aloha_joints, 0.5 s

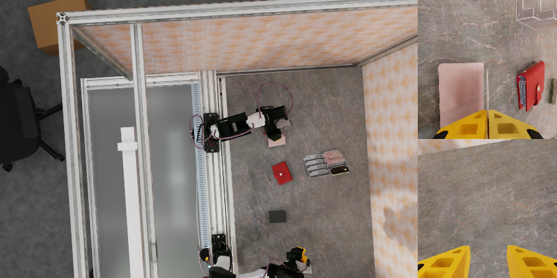R joints -7 78 46 -7 -21 1, 388 -292 162, 76 27 -59, 15 -96 -24, 31. L joints 17 96 39 -10 47 -14, 324 255 43, 42 -65 -64, 10 -67 74, 0. Camera -54 286 2000, 2 -1 -100, 100 -7 2
[0.291, 1.672, 0.679, -0.166, 0.819, -0.248, 0.00, -0.125, 1.367, 0.805, -0.116, -0.368, 0.026, 0.34]

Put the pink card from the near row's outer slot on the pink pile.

[0.296, 1.720, 0.690, -0.137, 0.823, -0.241, 0.19, -0.125, 1.367, 0.806, -0.116, -0.368, 0.026, 0.34]
